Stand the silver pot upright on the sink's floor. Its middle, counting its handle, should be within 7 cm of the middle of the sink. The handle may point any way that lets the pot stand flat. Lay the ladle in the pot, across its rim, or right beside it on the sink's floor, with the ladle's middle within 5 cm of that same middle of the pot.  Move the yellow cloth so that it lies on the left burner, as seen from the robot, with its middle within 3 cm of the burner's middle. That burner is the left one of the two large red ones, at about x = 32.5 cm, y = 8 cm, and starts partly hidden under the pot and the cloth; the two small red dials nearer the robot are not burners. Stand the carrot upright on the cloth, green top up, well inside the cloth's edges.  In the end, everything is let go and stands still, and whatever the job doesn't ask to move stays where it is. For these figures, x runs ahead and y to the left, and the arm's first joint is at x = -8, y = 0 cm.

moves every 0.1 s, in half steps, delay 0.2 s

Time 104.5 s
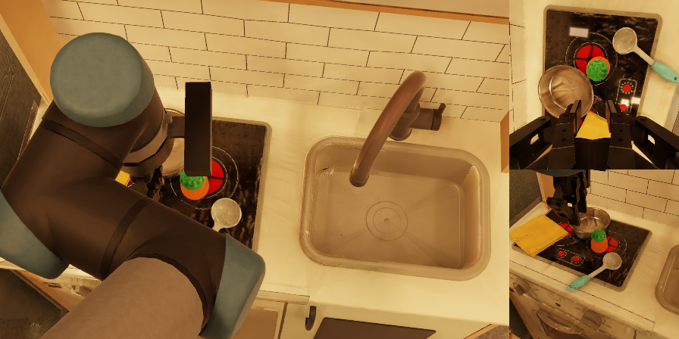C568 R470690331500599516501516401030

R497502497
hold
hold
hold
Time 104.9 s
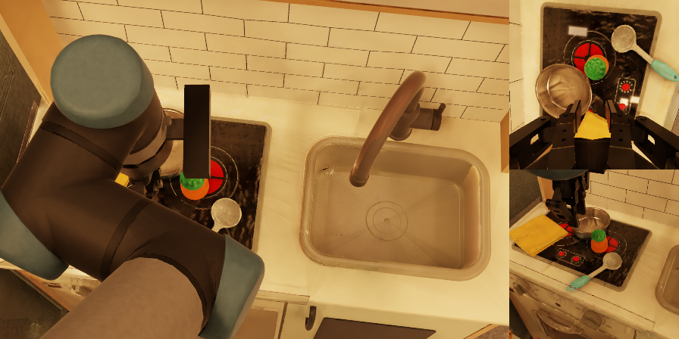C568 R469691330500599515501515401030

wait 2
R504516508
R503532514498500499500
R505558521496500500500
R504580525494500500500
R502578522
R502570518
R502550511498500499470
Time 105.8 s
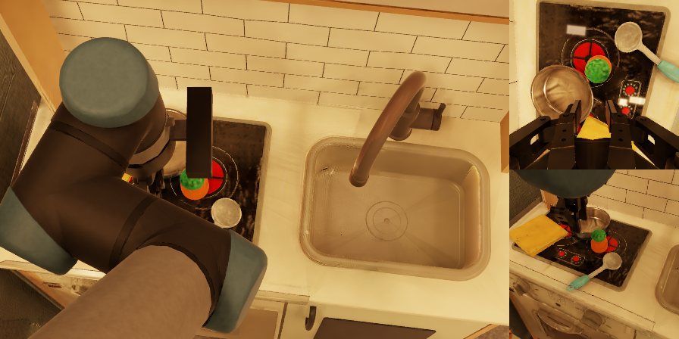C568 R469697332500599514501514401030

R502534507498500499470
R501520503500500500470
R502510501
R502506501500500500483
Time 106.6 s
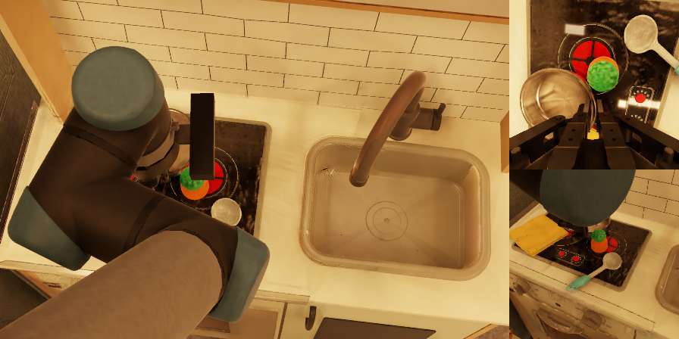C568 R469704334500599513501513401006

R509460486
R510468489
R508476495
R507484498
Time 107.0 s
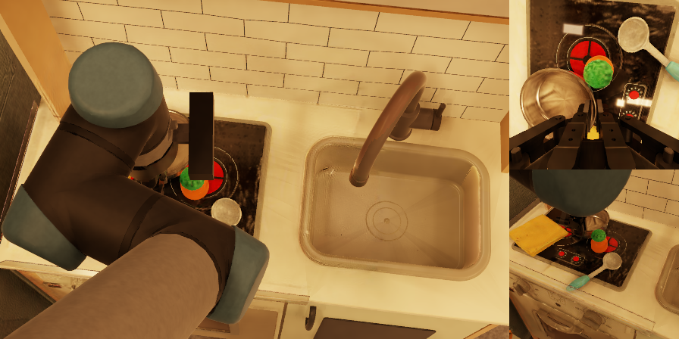C568 R469701332499599512501512401006

R506490500
R508494503
R507496505
R507496505
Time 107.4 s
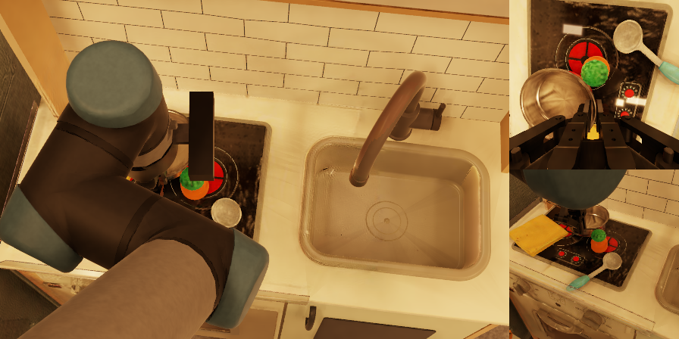C568 R469699331499599512501512401006

R505496504
R503498503
hold
hold
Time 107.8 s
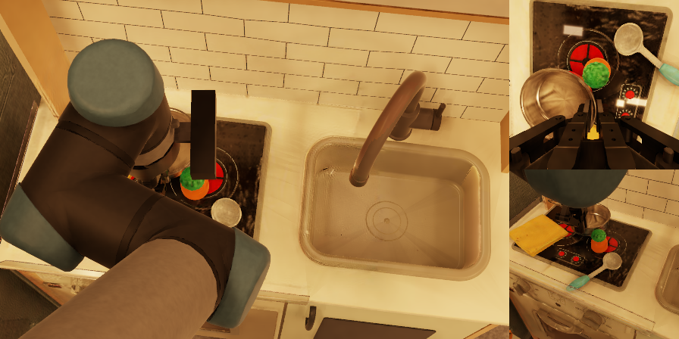C568 R470698332500599512501512401006

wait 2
R500482500500498500494
R502462501500494500494
R519438490501482498494
R535420481499472497494
R574426457495458496494
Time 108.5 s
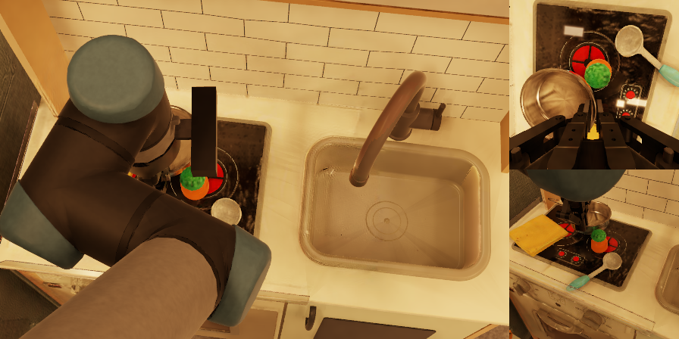C568 R471696332500599512502512401006

R607440437491448495494
R639462419487440495494
R661482406484436496494
R675504403482440497494
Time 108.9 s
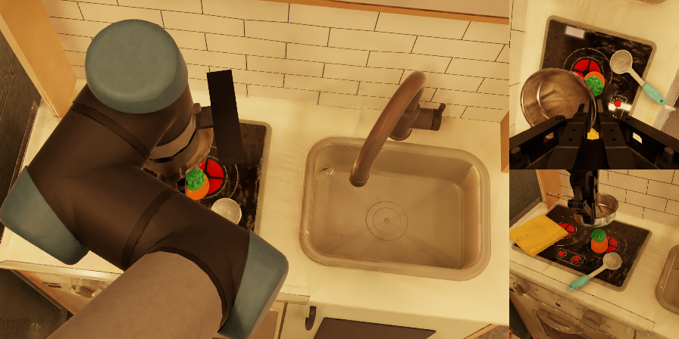C568 R478688328500599510517510402006

R684520402479444499494
R689538406478452501494
R691550411478458502494
R695556423482462504494
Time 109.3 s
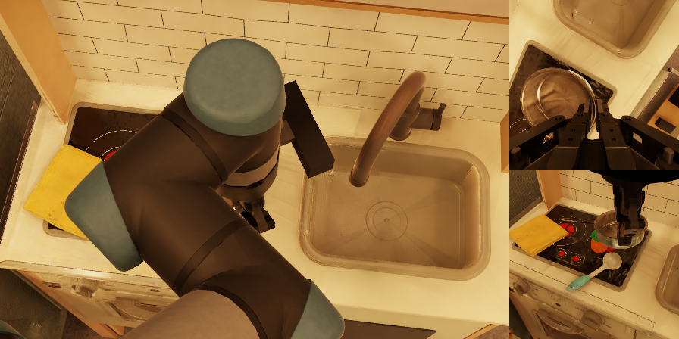C568 R499687317500600503542503409006

R700558433486466503494
R703552458497470503494
R706546478506474502494
R690540517515480506494
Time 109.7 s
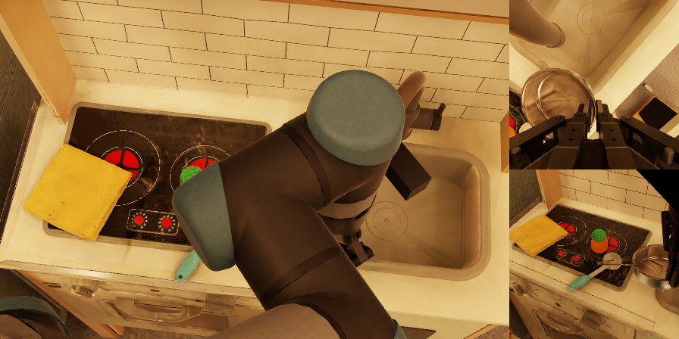C568 R523693308500600495556496417006

R673536551523486508494
R636540572524492511494
R604546583523496513494
R569566568519498511494
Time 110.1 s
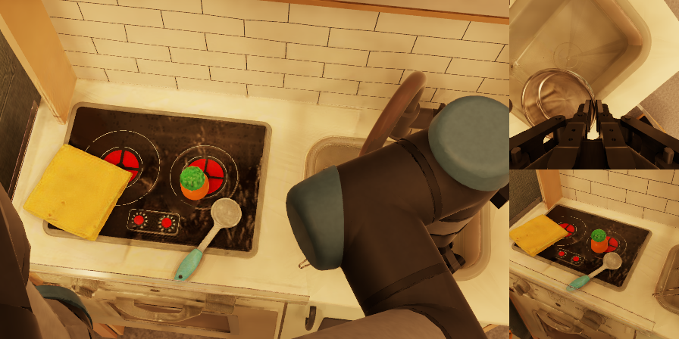C568 R546698309498600500563501423006

R544584553514498509494
R524594532508498507494
R512600519505500504494
R505588510
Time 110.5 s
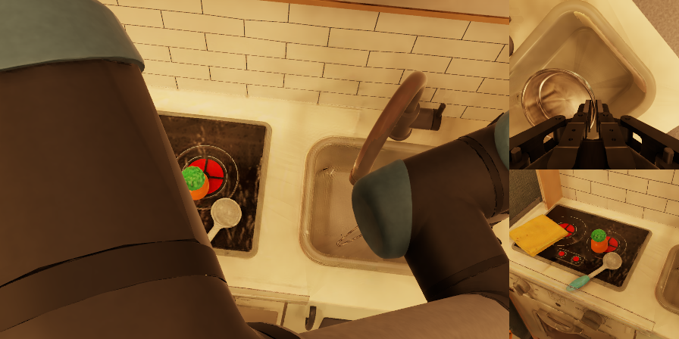C568 R556705317494599508564510424006

R500576504
R497558501
R494544500
R494530500
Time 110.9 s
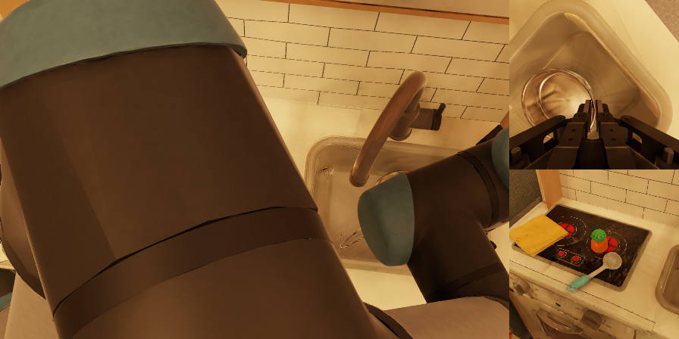C568 R558715319493599509564512424006

R492522499
R492516499499500502514
R492512499499500502511
R492510499499500502511
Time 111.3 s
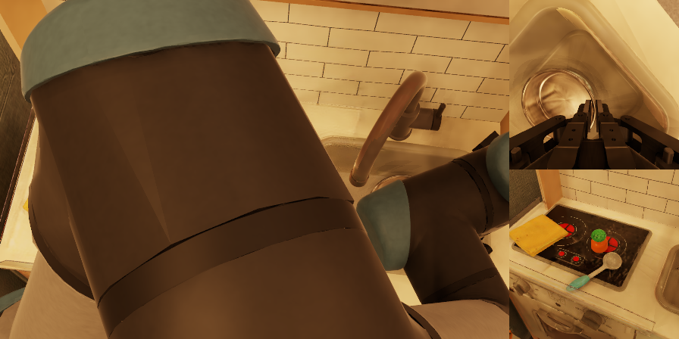C568 R558719319493599510564512424006

R492508499499500502511
R492506499
R494504500
R496502500
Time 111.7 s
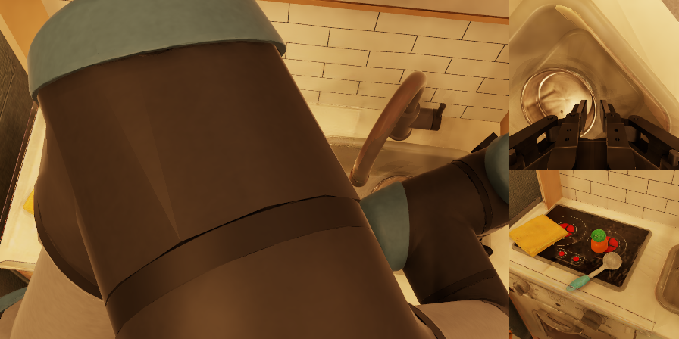C568 R558719319493599509564512424018

hold
hold
hold
hold
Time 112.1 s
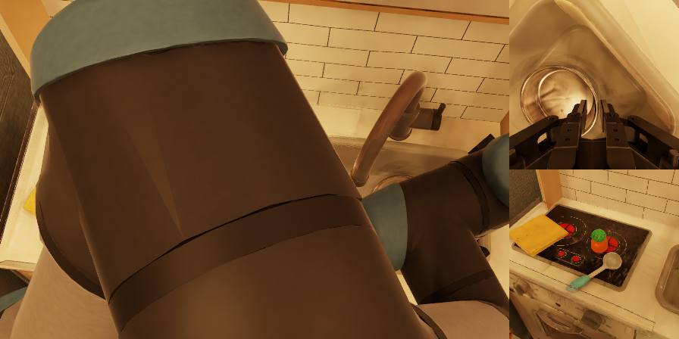C568 R557720319492599509564512424017

hold
R503480499
R503460497
R501424492
R499392487
R485390460491500495500
R472396438486500491500
R438412419480500486513
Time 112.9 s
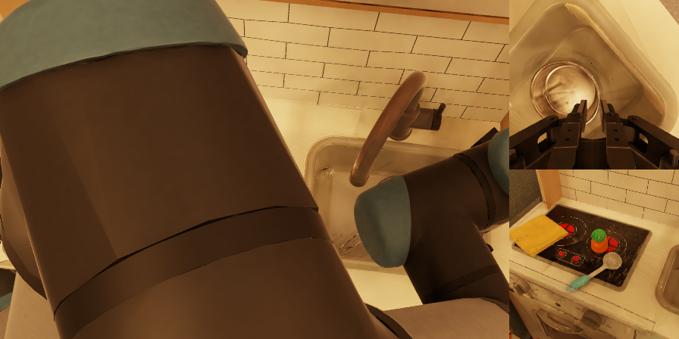C568 R556713318492599509564512424017

R408426408474498484513
R371438429477498487513
R340448454479496492513
R316458485487496495500
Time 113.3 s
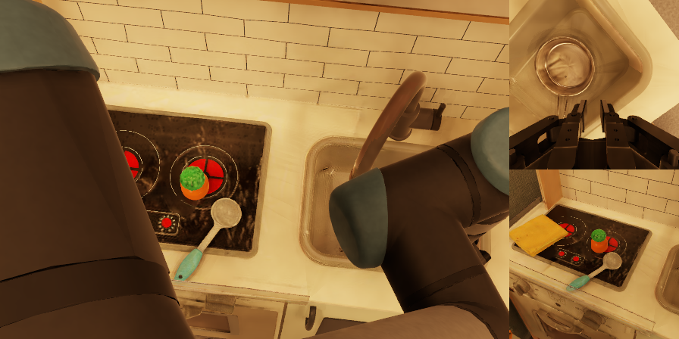C568 R549702310496600501565504424023

R300464509492496497500
R292470527499496497500
R287474538503494499500
R285478544507494498500
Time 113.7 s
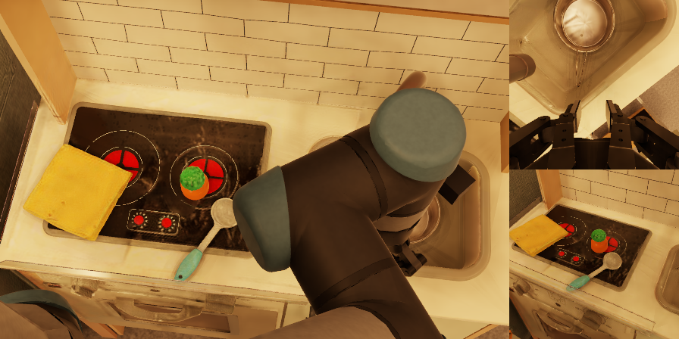C568 R529697307499600495566497425030

R284480548509494499500
R283484550511492498500
R283488550513492499500
R283492550513492499500
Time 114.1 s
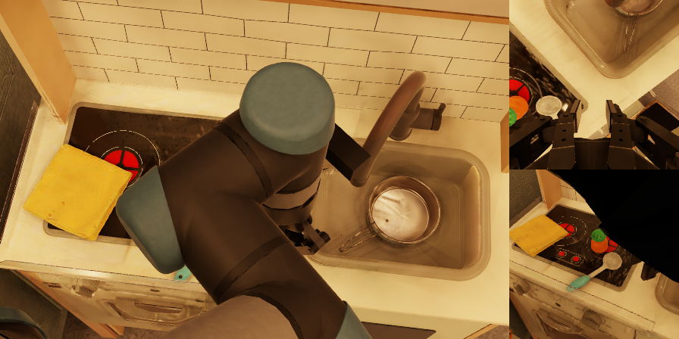C568 R503694313500600497568498427030

R282496552515490499500
R287498551515490499500
R290500550516490497500
R311500543513490499500
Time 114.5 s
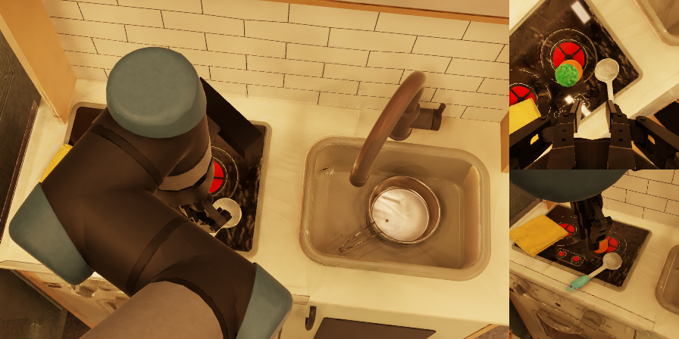C568 R477693319500600502570501429030

R330502537511490498500
R369502530509492499500
R401500525507494498500
R438498518505496498500
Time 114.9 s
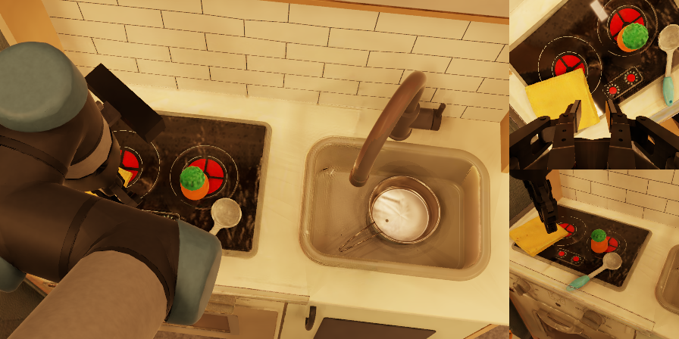C568 R453694324501600508573505432030

R464498512
R482496508
R493496506
R498496506
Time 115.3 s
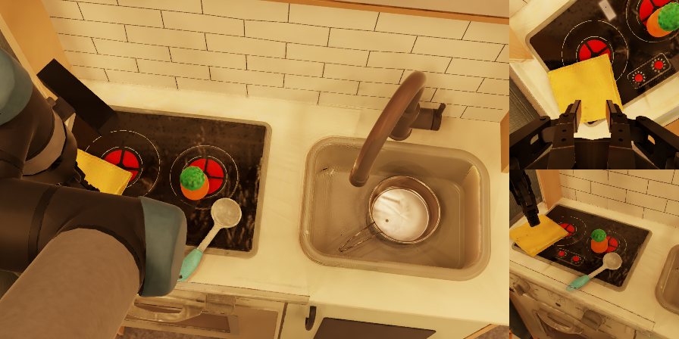C568 R444694326501600509575506434030

R500496506
R500496504
R500498504
hold
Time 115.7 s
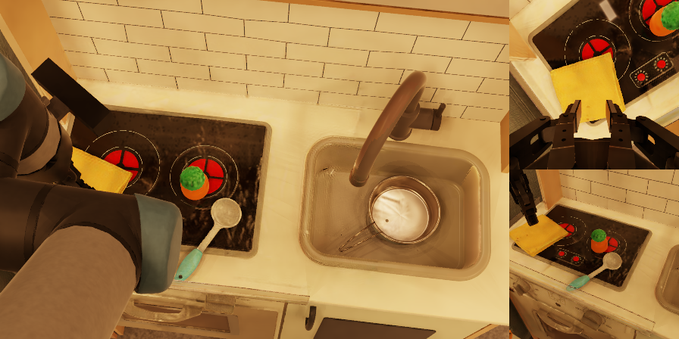C568 R443694327501599510575506434030

hold
hold
hold
hold
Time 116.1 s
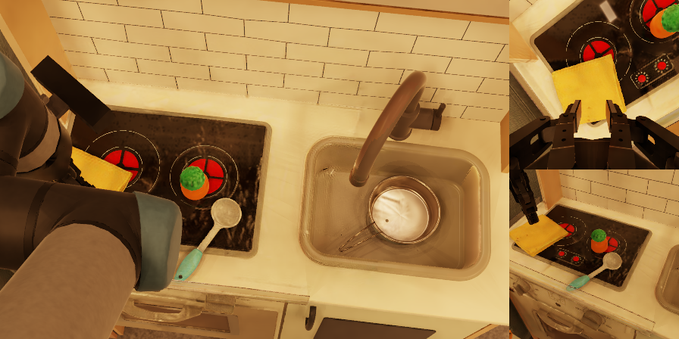C568 R443693327502599510575506434030

R502516507495500502500
R503534514489500502500
R502558522484500503500
R504580529480500503500
R504578525484500503500
R502572518487500501500
R519550524493500502500
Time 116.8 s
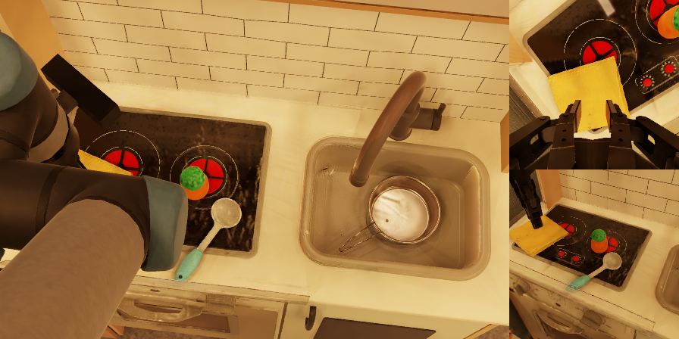C568 R444699329501600504575503434030

R536532530
R561518544
R580508555
R578504554
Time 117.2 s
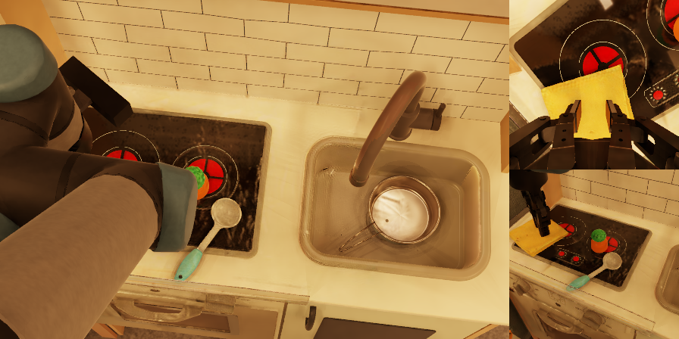C568 R445706332500600500575500434030

R570502547
R550502533
R531502520
R517502511
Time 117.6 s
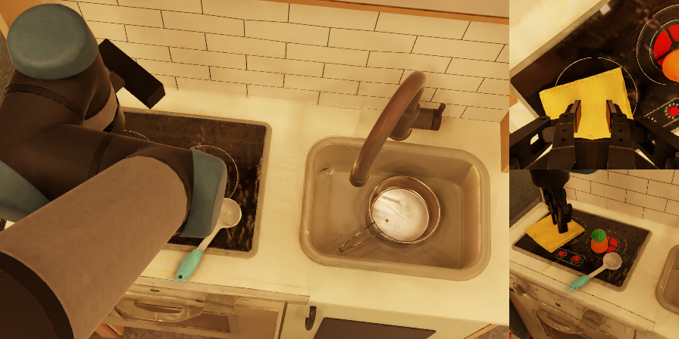C568 R454707339500600501575500434030

R509502503
R504502500
R503500499
hold
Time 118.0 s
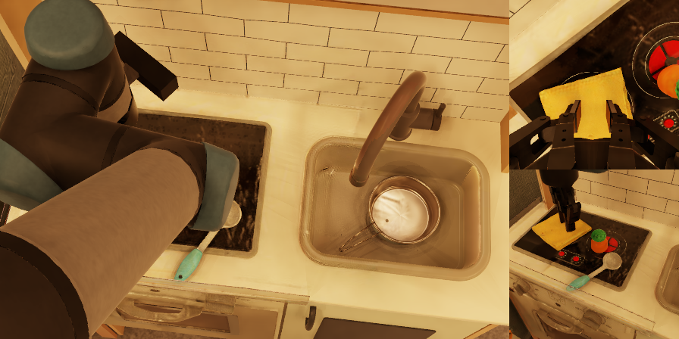C568 R457707341500600501575500434030

hold
hold
hold
hold
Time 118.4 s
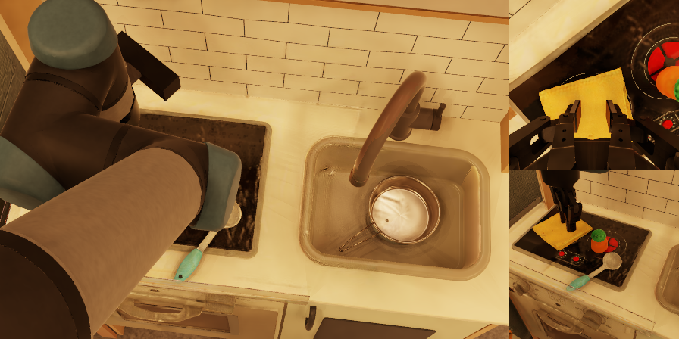C568 R457707341500600500575500434030

R498482499
R498464499
R506438496501506498500
R511418493501512498500
R530420483501532496526
R548430473502548494526
R571444463503572491526
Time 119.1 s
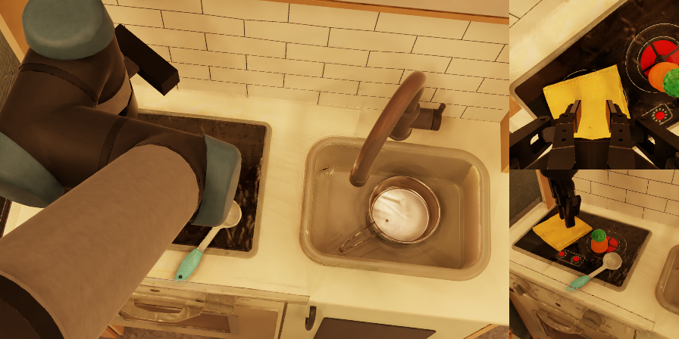C568 R458701340500600500574500432030

R589456454505590487526
R590468452507594488513
R587478455507594488500
R569486464505576491500
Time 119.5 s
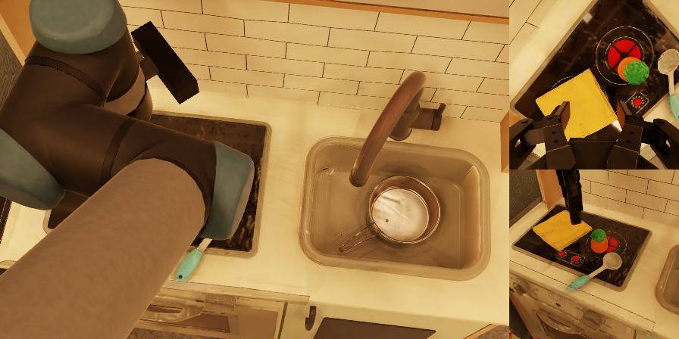C568 R465694336503600500553499416056

R555490473505560493500
R535494481504540495500
R521496489503524497500
R511498493503514497500
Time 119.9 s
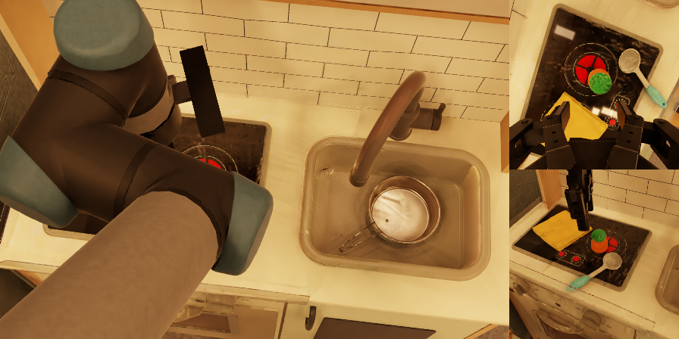C568 R474692332507600501523499403056

R506498496503506499500
R503498497
hold
hold
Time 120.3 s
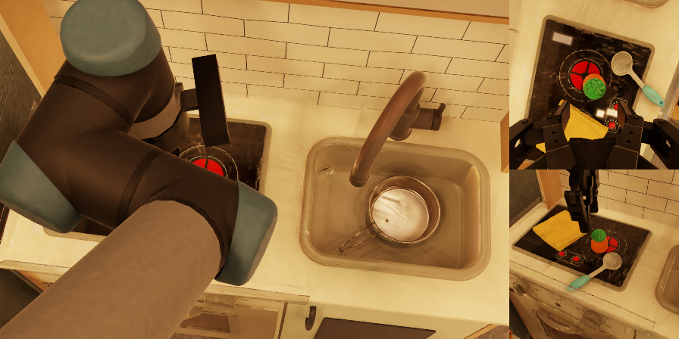C568 R476692331508600501515500401056

hold
hold
hold
R502502501498486499500
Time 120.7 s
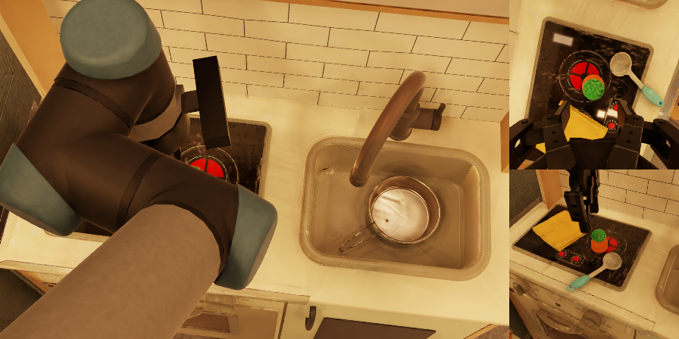C568 R476691331508600502515501401056

R502504501497474501500
R506506502495444502500
R508510503492418504500
R510512502490392505500
R510514502490372505500
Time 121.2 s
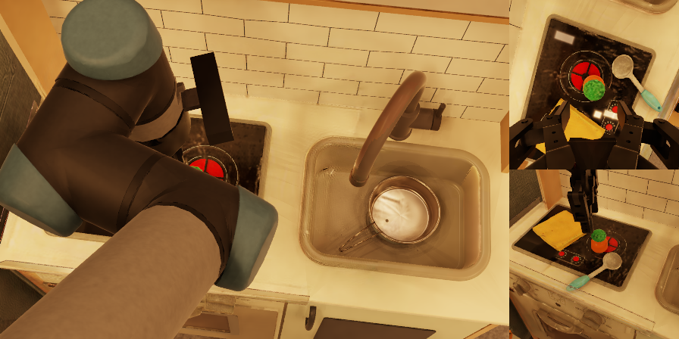C568 R476692331508600502525500403056

R512514502489360507500
R511514504491354507500
R513514505493354508500
R513514505493356508500
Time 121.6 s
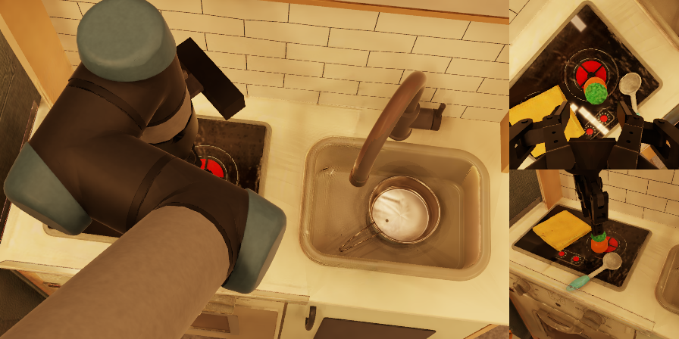C568 R477693330505600501568497427056

R511514504495370507500
R511512504498384506500
R509522505498410506500
R507530505499430504500
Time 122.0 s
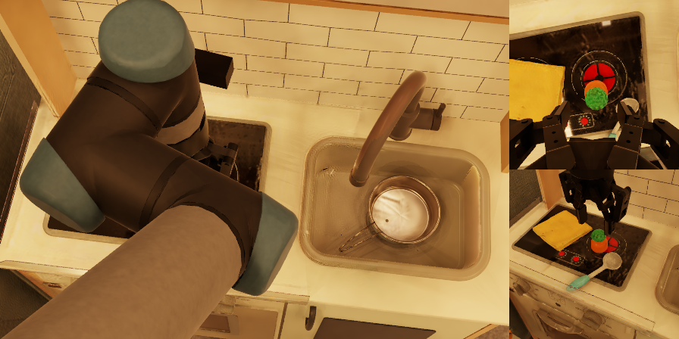C568 R479695330502600500598498478056

R505552504499454504500
R501572503499472502500
R500574500499486502500
R500570500499492502500
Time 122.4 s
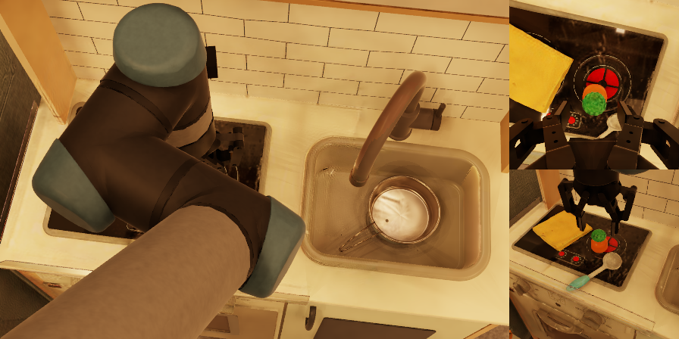C568 R480698331501600500600499510056

R498550499499496502460
R498532499499498502460
R498516499497500501460
R498506499
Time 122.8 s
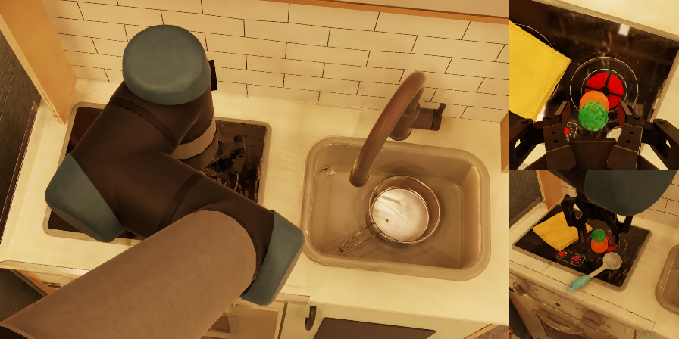C568 R480706331500600501599500514056

R498500499498500499460
R498496499498500499468
R496482500500500500469
R495466502500500500469
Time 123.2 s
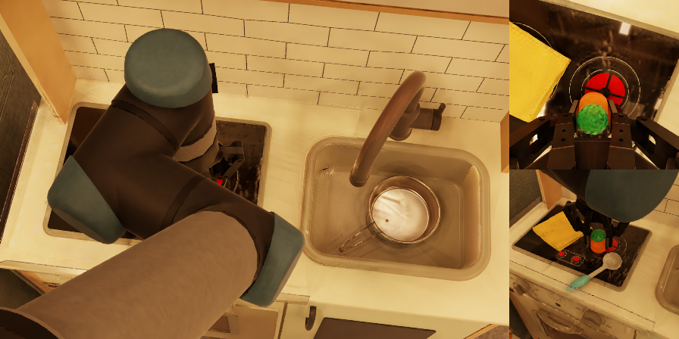C568 R480707331500600500599500514031

R492460504500498500469
R489456507
R489466507
R492476505
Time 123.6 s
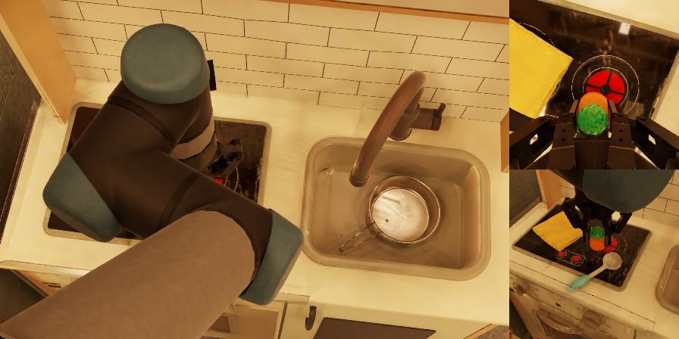C568 R480704331500600500599500514031

R494486504
R496492505
R499494504
R499496504
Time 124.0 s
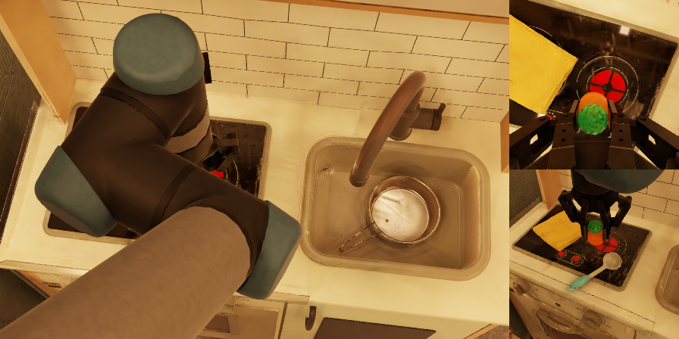C568 R479701331500600500599500515031

R500496504
R500498504
hold
hold
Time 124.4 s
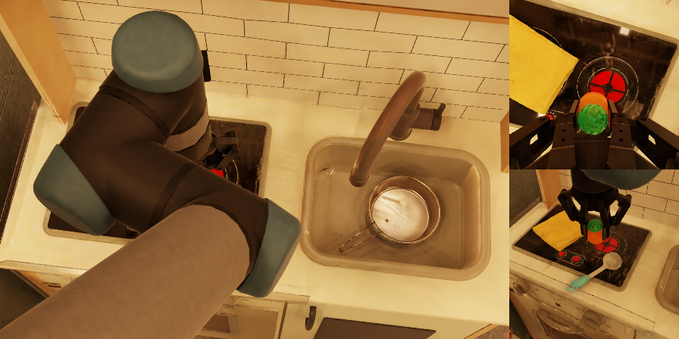C568 R478700331500600500599500515031

hold
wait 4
R479498505500514500490
R458494510500528500490
R414486524500556500490
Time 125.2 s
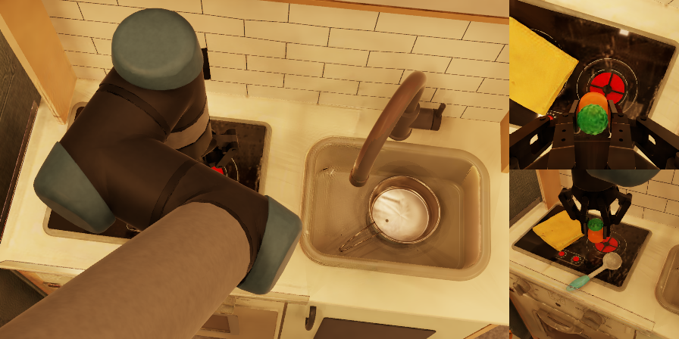C568 R478700332500600500599500515031

R378480536500580500490
R366494540500586500490
R364510539500584500490
R395526529500562500490
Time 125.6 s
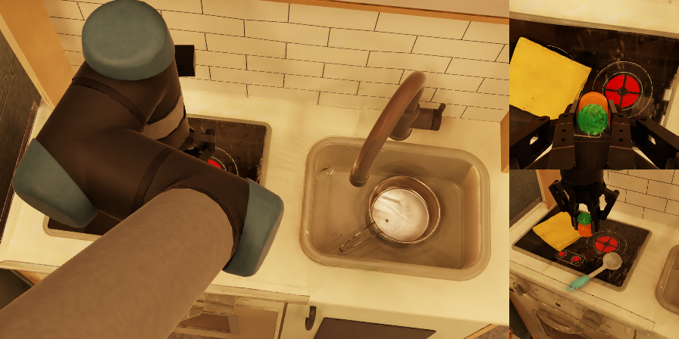C568 R470699334500600500600500495031

R424538521500542500490
R455534513500524500490
R476528508500514500490
R487520506500506500490
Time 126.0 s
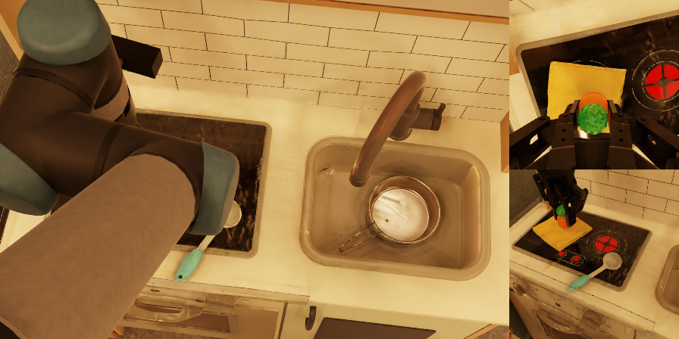C568 R456701338500600500594500467031

R493512502
R496508500500502500519
R498506499500500500519
R498504499500500500519
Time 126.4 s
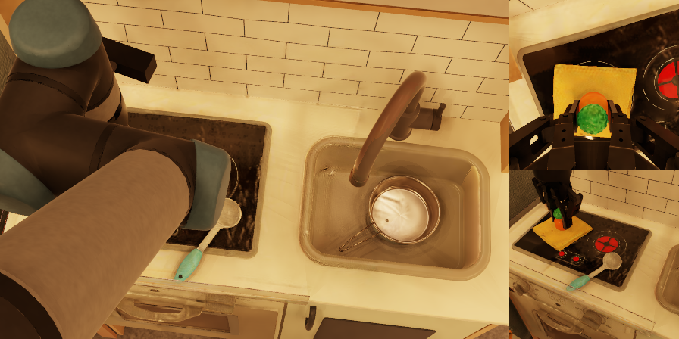C568 R454704339500600500593500463031

R498502499500500500519
R499502497500500500516
hold
hold
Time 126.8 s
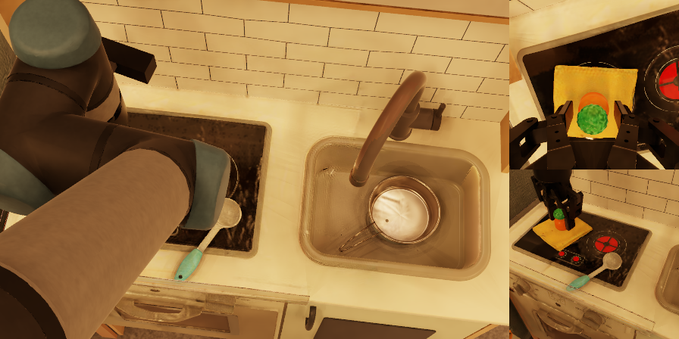C568 R454704339500600500593500463049

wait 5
R500482500
R499464502
R505434498
R510408495503504499500
R528406481508510496500
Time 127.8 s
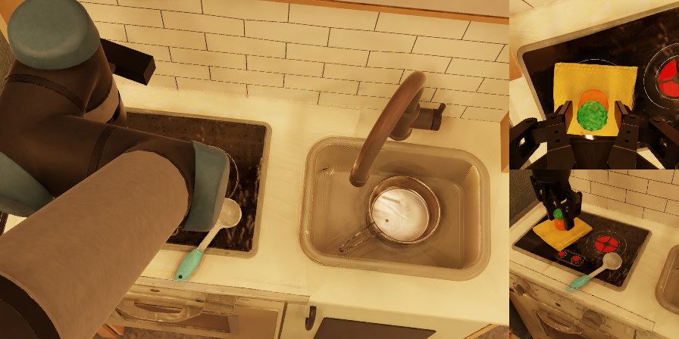C568 R454703338500600500593500463050

R547412466511516493500
R583434443516524491500
R614456423517530489500
R635484411516530491500
